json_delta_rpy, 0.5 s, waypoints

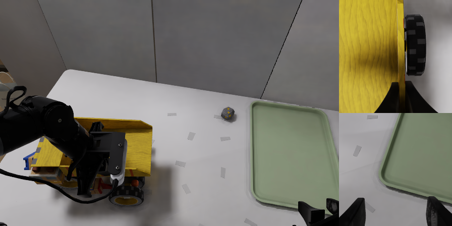R 195 -241 215, 67 23 -70, 32 -95 0, 51. L 200 187 157, 9 -24 -97, -97 -23 -3, 4. Camera -20 -9 693, 61 14 -78, 22 -97 0

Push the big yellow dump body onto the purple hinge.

{"right": {"position": {"x": 0.1, "y": -0.2, "z": 0.1}, "rotation": {"roll": 0.0, "pitch": 0.0, "yaw": 0.1}}, "left": {"position": {"x": -9.4, "y": 4.9, "z": -20.1}, "rotation": {"roll": 1.1, "pitch": 3.2, "yaw": 0.2}, "grip": 0.00}}
